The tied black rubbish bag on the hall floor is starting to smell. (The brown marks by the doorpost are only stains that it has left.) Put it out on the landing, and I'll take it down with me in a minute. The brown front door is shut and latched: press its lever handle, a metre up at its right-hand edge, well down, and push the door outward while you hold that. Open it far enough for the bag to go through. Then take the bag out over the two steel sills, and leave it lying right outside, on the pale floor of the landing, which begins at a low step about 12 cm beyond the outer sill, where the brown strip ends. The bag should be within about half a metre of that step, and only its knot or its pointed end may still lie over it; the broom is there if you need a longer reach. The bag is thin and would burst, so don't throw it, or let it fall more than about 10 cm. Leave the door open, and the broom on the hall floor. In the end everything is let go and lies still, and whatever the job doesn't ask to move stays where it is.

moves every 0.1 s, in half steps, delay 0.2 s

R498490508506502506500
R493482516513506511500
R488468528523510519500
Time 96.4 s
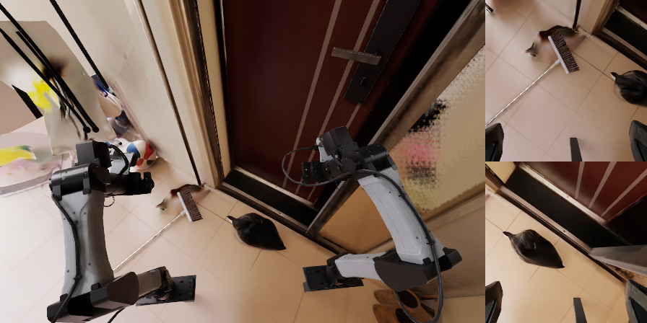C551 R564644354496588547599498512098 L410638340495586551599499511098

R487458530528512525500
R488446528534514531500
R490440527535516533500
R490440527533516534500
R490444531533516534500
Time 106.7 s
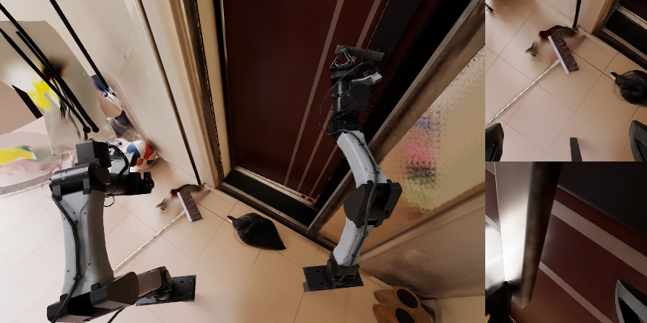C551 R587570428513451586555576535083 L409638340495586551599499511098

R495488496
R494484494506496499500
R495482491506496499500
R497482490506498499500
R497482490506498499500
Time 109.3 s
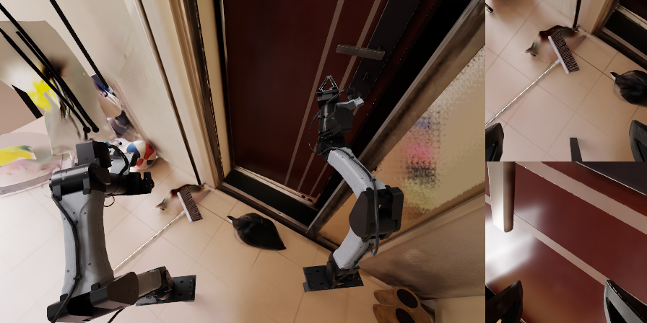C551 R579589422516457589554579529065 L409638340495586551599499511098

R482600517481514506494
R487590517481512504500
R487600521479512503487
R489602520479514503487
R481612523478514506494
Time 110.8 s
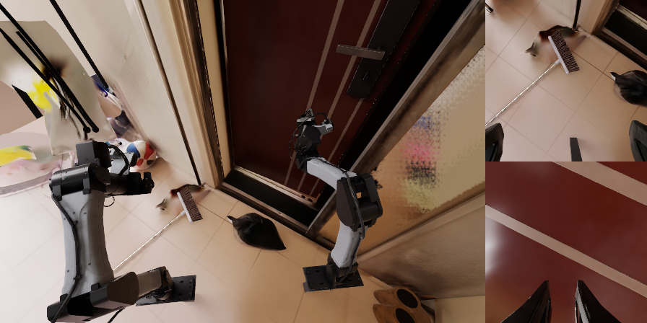C551 R574627429532478592548588504022 L409638340495586551599499511098

R500600500485508511492
R499616503482508513500
R500602500482506508500
R502600499483506510493
R501596497484508509493
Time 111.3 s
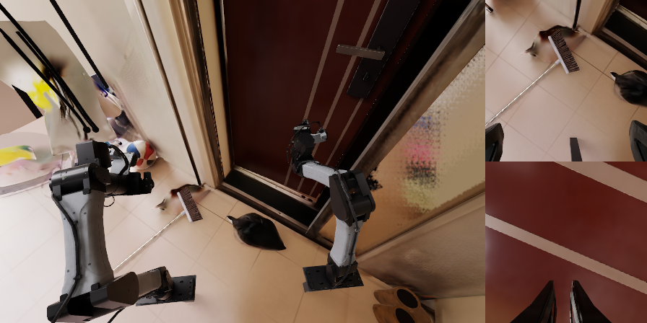C551 R574642432536487593543590496015 L409638340495586551599499511098

R500604500484508509500
R501602497483506507500
R500574493487506505500
R500560491490506506494
R500556491490506506494
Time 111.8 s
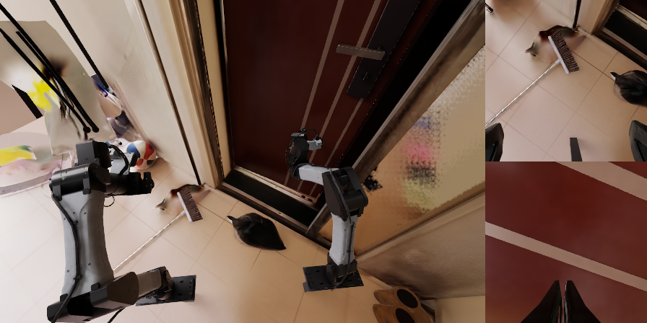C551 R574656434538495592538592489006 L409638340495586551599499511098

R500562493489504504500
R500560493488504502500
R500558491488504502500
R501556490489504501500
R501556490489506501500
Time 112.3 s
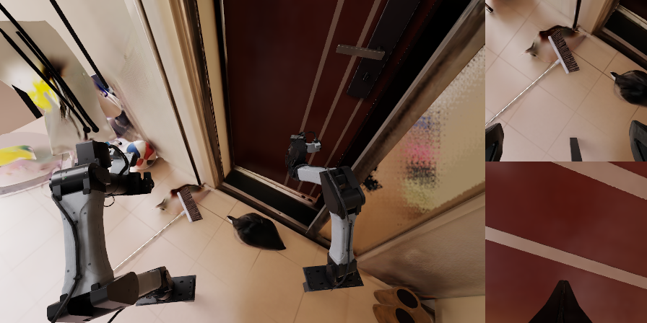C551 R575661434539498592535593487000 L409638340495586551599499511098

R501556490487506501500
R501550490489504501500
R500540488491504500500
R499538489491504500500
R500536488490504499500
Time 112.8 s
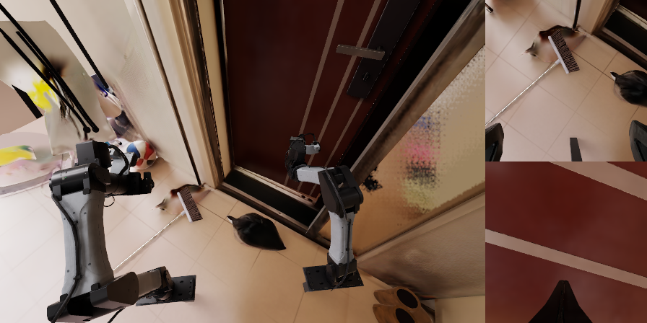C551 R575665435540500592534593485000 L409638340495586551599499511098

R500536488490504499500
R499536489492504498500
R499532489493502500500
R500522493
R501508495
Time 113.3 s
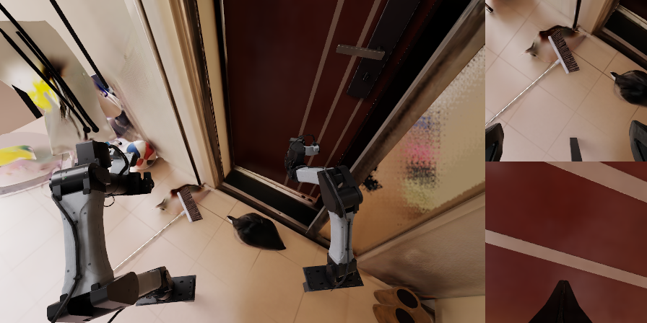C551 R575667434541502591534593483000 L409638340495586551599499511098

hold
hold
R500496500
R500496500
R500496500
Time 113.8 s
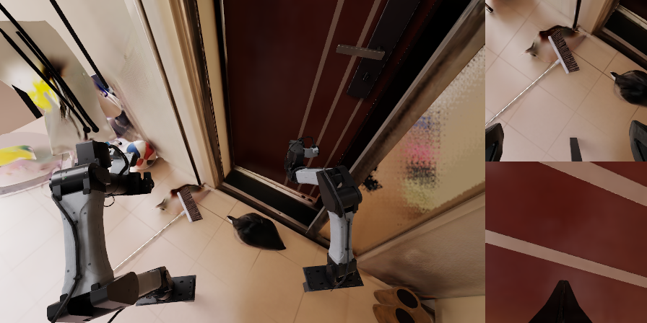C551 R575670433541504591534592481000 L409638340495586551599499511098

R498496501
R498496501
R500496500
hold
R500496500
R500496500
hold
R498496501
hold
R500496500
R500496500
R500496500
R496516521500492500500
R492536539500482500500
R489556557500474500500
R487564570500470500500
R502540568503478501500
R510512566505486501500
R512492553505492501500
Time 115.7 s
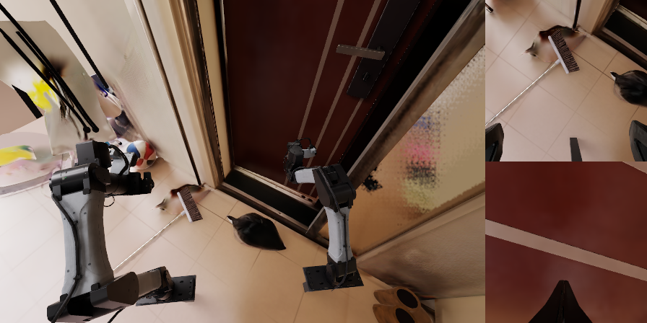C551 R573680440531506595536592482000 L409639340495586551599499511098

R513492543504494500500
R513500534
R514506529
R515508526
R514504524
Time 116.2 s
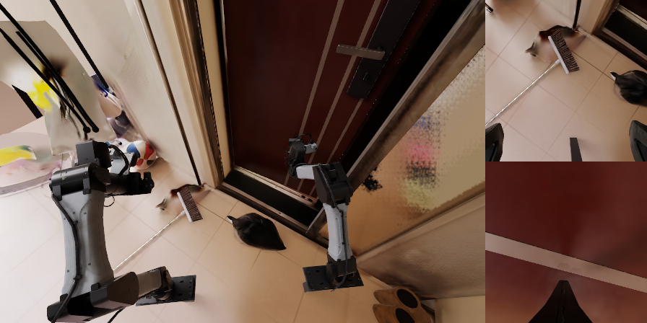C551 R574679448527504596536592486000 L409639340495586551599499511098

R514504524
R514504524
R517506525
R518506527
R525506539500498500500
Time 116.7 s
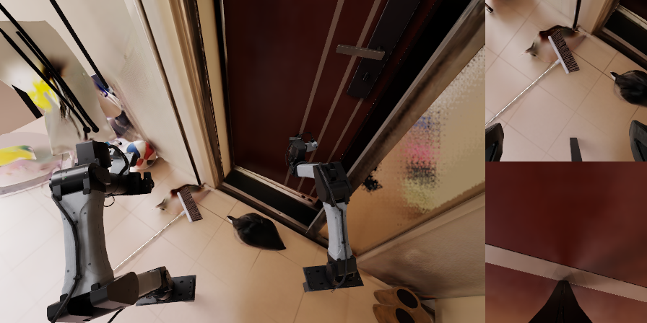C551 R575679450526504596536592486000 L409639340495586551599499511098

R535506554502496499500
R549504573503494501500
R561502587503492501500
R556500569504492500500
R555500572504490500500
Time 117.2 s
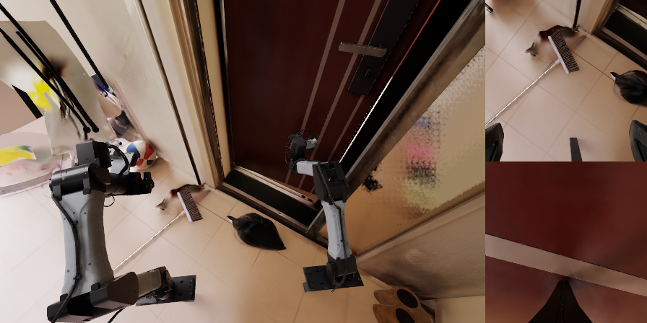C551 R576680457526506596536592485000 L409639340495586551599499511098

R550502575503492501500
R530502582504490500500
R524504583504488500500
R523508584503488501500
R521506564503490501500
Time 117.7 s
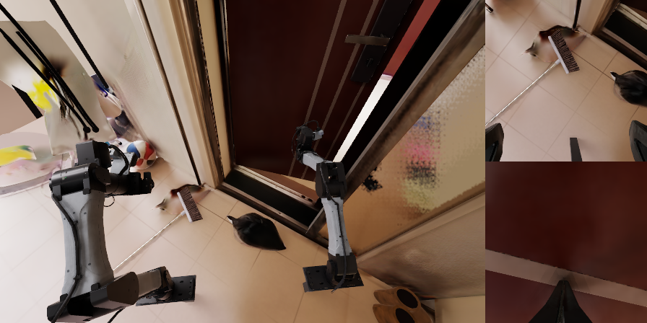C551 R587680473523505597536592486000 L409639340495586551599499511098

R511504507502494492514
R494510457497498486507
R491506457494500485500
R487462450497502483500
R477432439503502477506
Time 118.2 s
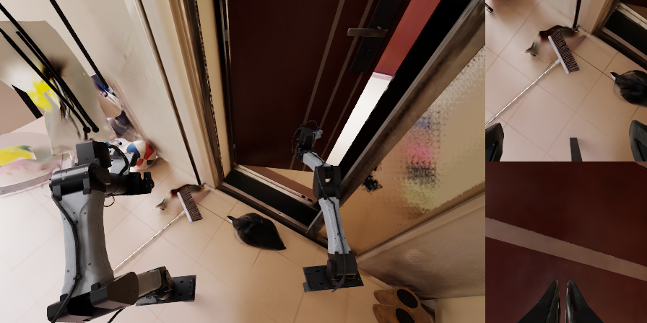C551 R588690477519511598539591482007 L409639340495586551599499511098

R473432424501504474506
R482438448502504480500
R485454446500504479506
R490466434499506478506
R487472420495508475500
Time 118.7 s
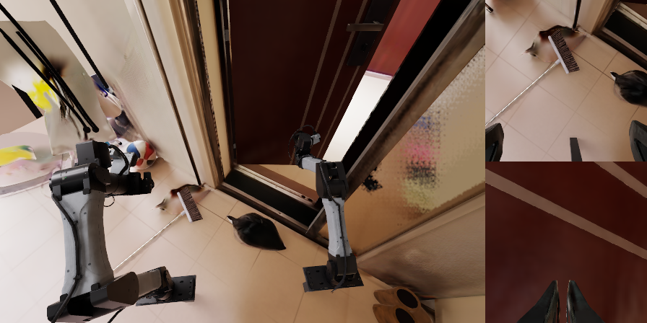C551 R582688465519513597548585479011 L409639340495586551599499511098

R488460447500506479500
R486456448501506478507
R489460437501506477507
R485468421497508474500
R488464447500506479500
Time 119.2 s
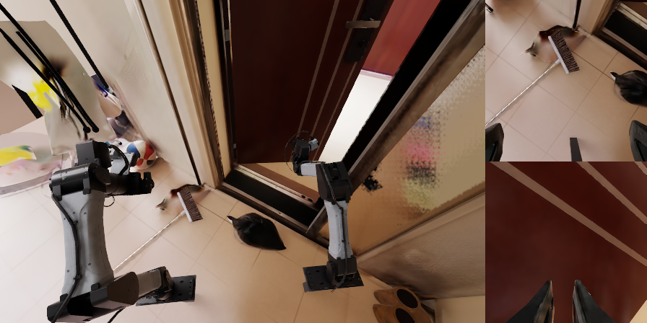C551 R578690452522517596558577473020 L409639340495586551599499511098

R488466447498504480510
R490476439496504477510
R487484425492502474505
R479486422491500473511
R480490424490498471510
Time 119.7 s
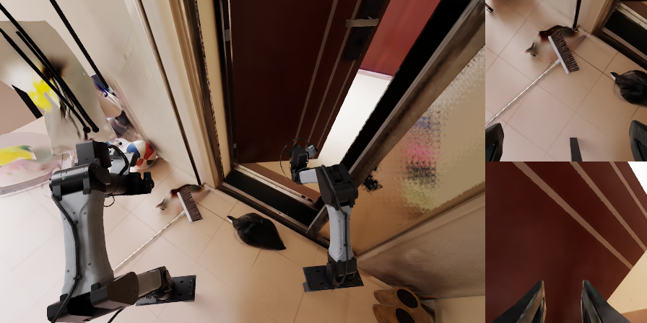C551 R574693438524522595568566468031 L409639340495586551599499511098

R481492426490498471505
R491486452497500479500
R490486450497500479511
R490492441493500476511
R483498427490498474505
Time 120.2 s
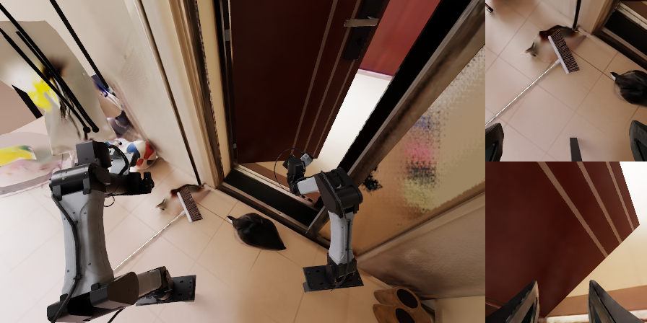C551 R568697423524528593579551465043 L409639340495586551599499511098

R489488453495500480500
R491492452495500480511
R494496448493502479511
R490500441490500478505
R490494450494500481500
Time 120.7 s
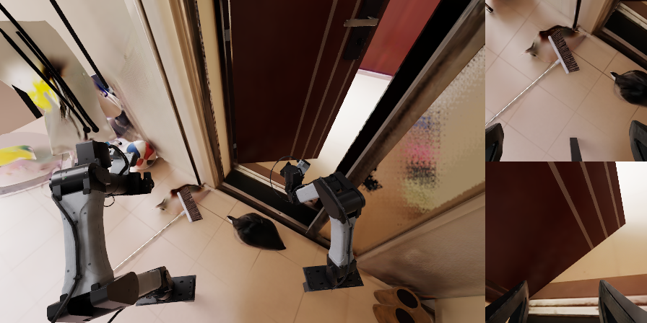C551 R564701411524532591586537464059 L409639340495586551599499511098

R499486470499502487500
R502488476500504488507
R502488476499504489507
R500490475499502489500
R500486479500502491500
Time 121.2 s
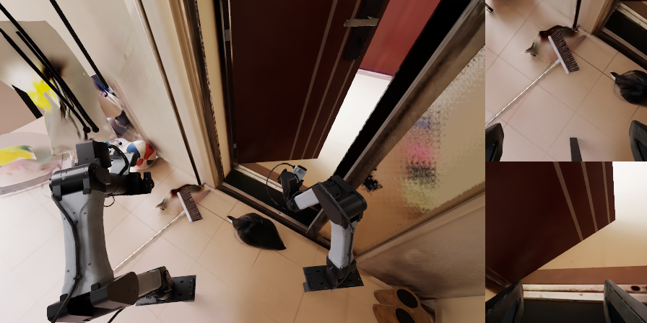C551 R561705403526536590590526464066 L409639340495586551599499511098

R502486483500502493500
R502486483502502492500
R502486483502502492500
R502486483500502493500
R503482489502502496500
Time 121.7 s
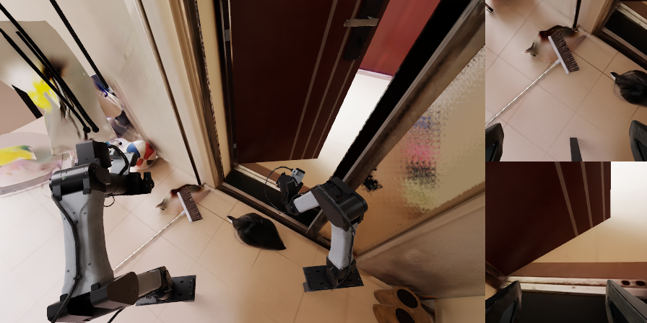C551 R560706398526538589591520464068 L409639340495586551599499511098

R504480495505504497500
R504482500505504497500
R504482500505504497500
R504482500
R504484500
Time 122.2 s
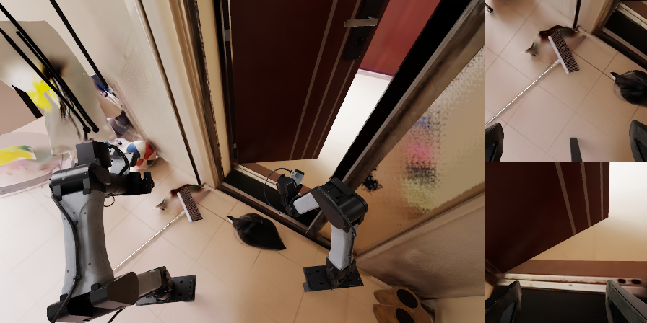C551 R560706397527538588592518464068 L409639340495586551599499511098

R503484501
R503488501
R503492501
hold
hold
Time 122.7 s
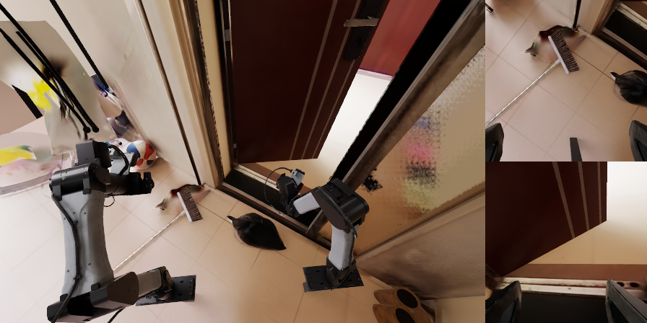C551 R560705397529536589592517464068 L409639340495586551599499511098

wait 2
L511524507501512502500
L521550516501524502500
L534572520501534502500
L545572518501542502500
L544558512503540501500
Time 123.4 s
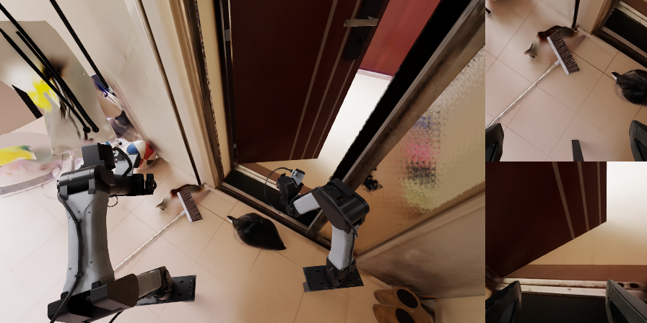C551 R560704397529536589592517463068 L410644343497586551600500506098

L545558514504542502500
L546562515506544503500
L545558514504542502500
L544560512503542501500
L545562518505544501500
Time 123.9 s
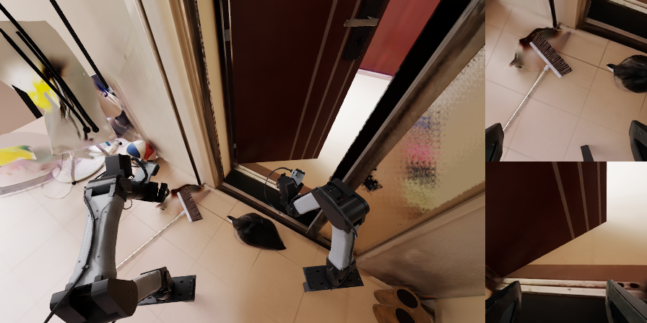C551 R560704397529536589591517463068 L417659347507586551599501484098

L543562515503542501500
L545566514500544500495
L545572518503544501495
L544570516500542500500
L545572514500542500500
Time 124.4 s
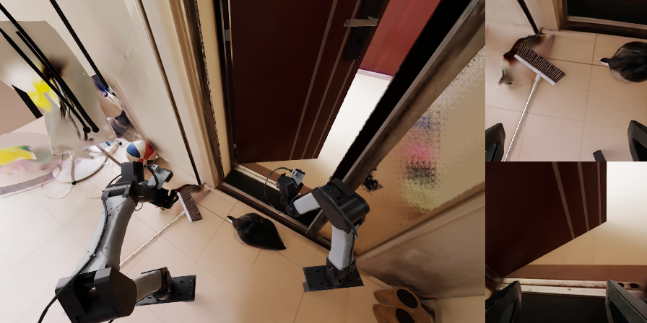C551 R560704397529536589591517463068 L423672351517585550592504462095

L547572517502544499500
L544568512500542500500
L545572511500544500500
L546572515502544499500
L544568512502542499500
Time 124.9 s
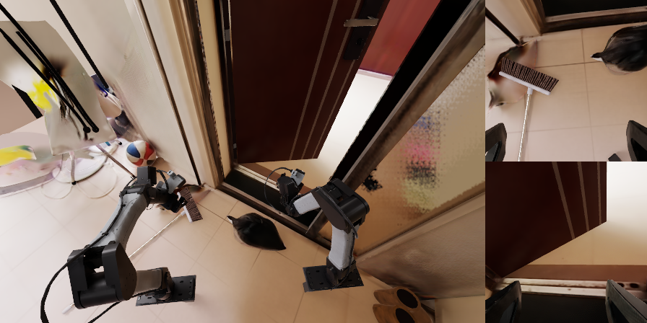C551 R560704397529536589591517463068 L430687356527585545581505442094

L544572509500542500500
L546572513502544499500
L544568509502542499500
L546572508499544498500
L547572510502546499500
